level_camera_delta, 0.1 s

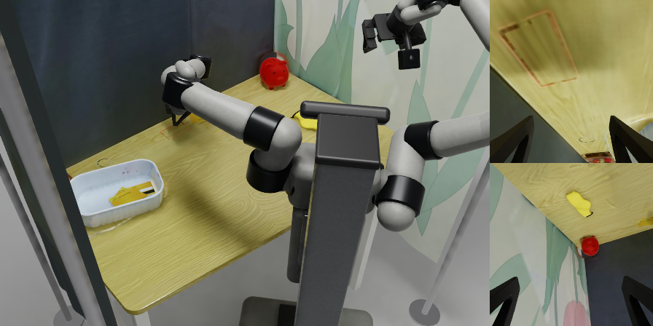R 332 591 1069, -11 87 49, -98 -1 -20, 89. L -228 948 1267, -31 94 -12, 39 2 -92, 65. Base. Camera 1031, 0 67 74, 100 0 0

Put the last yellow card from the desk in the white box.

R500500500500500500500 L523505518499502500501 B500500500
